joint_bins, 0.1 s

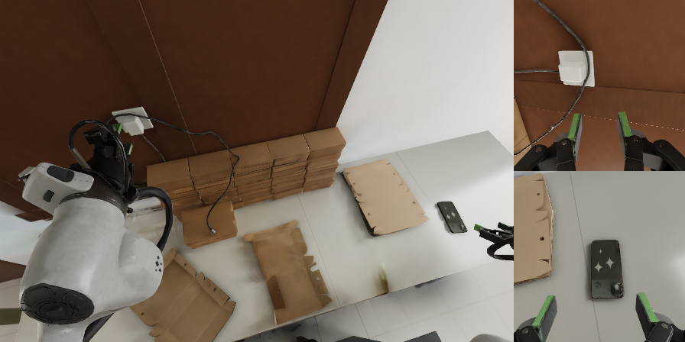R joints 45 -28 -99 -141 56 171 -105, 357 -728 162, 69 -12 -71, -18 -98 -1, 85. L joints -45 -20 50 -115 1 174 -74, 677 404 659, 95 -2 -30, 30 -1 95, 40. Camera 290 204 1060, 50 -13 -86, -25 -97 0

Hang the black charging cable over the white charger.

128 128 128 128 128 128 128 255 127 128 129 129 127 127 129 120
